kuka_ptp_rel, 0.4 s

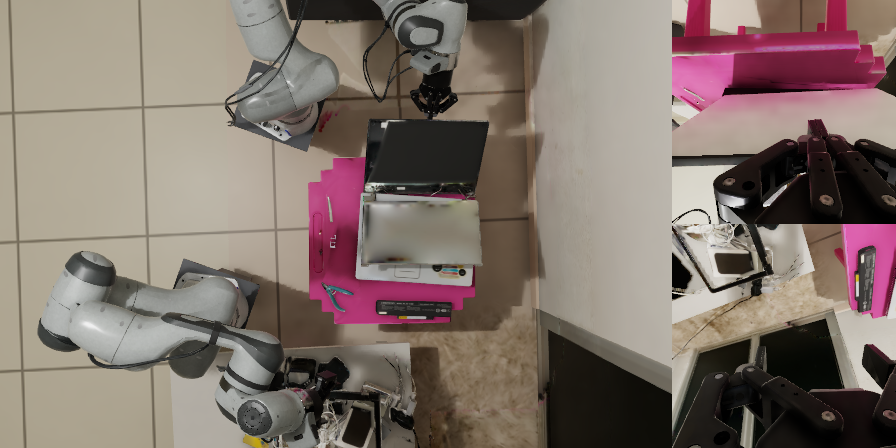R joints -4 -63 -7 -161 -2 125 -7, 345 -361 393, 47 2 -88, 0 100 2, 87. L joints -48 -54 94 -151 9 131 104, 366 385 152, 20 -75 -63, 96 26 -1, 0. Camera 183 36 2012, 2 0 -100, 94 33 2

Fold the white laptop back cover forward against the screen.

L: PTP_REL {A1 3.09, A2 3.08, A3 -19.32, A4 -4.35, A5 -2.52, A6 2.57, A7 -13.41}
L: GRIP(0.0)
